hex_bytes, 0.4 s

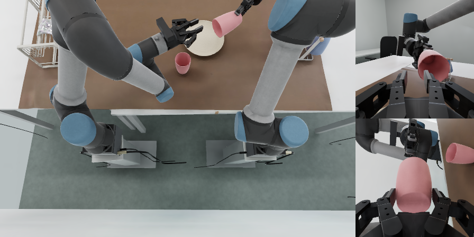R 239 701 629, -66 14 -73, -2 98 21, 60. L 75 698 581, 87 0 49, 49 0 -87, 29. Camera 973, 0 97 26, 100 0 0

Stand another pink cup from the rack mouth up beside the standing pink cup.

802801806800808805C2E8008008008007F1805A73
